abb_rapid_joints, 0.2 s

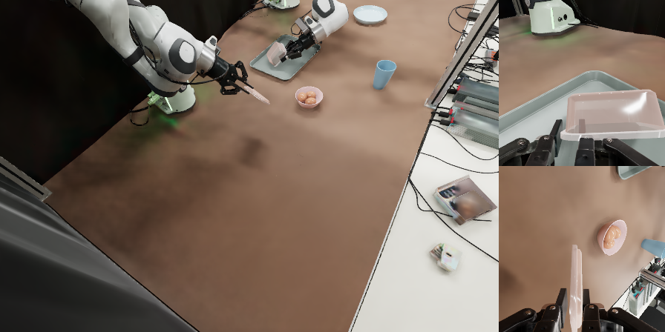R joints -134 34 105 -159 -147 195 -37, 364 -480 203, 56 43 -71, 25 73 64, 20. L joints -4 57 -47 -111 -40 143 135, 274 -48 46, -59 -66 -47, -72 69 -7, 22. Camera 853 -1124 863, -36 44 -82, 83 55 -8
T_ROB_R: MoveAbsJ [-133.8,34.5,104.8,-159.2,-146.5,195.2,-37.1], vmax, fine, tool0;
T_ROB_R: g_MoveTo 19.9;
T_ROB_L: MoveAbsJ [-4.2,57.4,-47.1,-110.7,-39.8,142.7,134.6], vmax, fine, tool0;
T_ROB_L: g_MoveTo 22.0;

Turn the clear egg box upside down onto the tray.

T_ROB_R: MoveAbsJ [-127.2,34.2,103.3,-159.4,-144.5,194.3,-34.7], vmax, fine, tool0;
T_ROB_R: g_MoveTo 0.3;
T_ROB_L: MoveAbsJ [-4.4,54.9,-45.4,-111.6,-38.3,142.8,133.0], vmax, fine, tool0;
T_ROB_L: g_MoveTo 22.2;
